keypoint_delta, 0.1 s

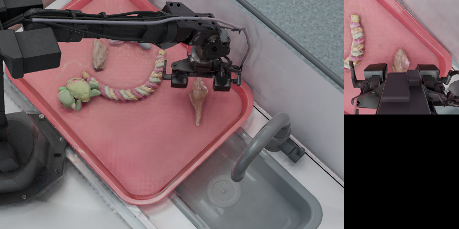R 49 737 395, 0 100 0, 100 0 -8, 42. Camera 787, 0 91 41, 100 0 0

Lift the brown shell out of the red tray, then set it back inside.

R500468500499500501508498500
